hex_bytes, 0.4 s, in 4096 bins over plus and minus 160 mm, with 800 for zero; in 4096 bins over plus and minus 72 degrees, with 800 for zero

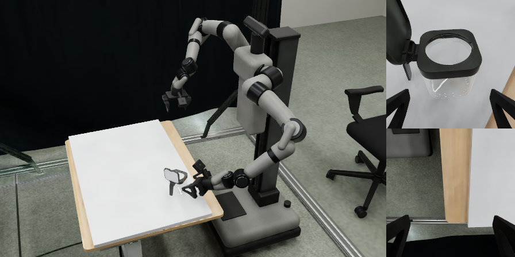R -86 1081 1762, -4 100 2, -95 -3 -32, 89. L -14 1187 1308, -77 42 47, 52 1 85, 89. Camera 1249, 0 56 83, 100 0 0

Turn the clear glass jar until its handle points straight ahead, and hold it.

80080080080080080001E7FA7F58C98807FD7C4021
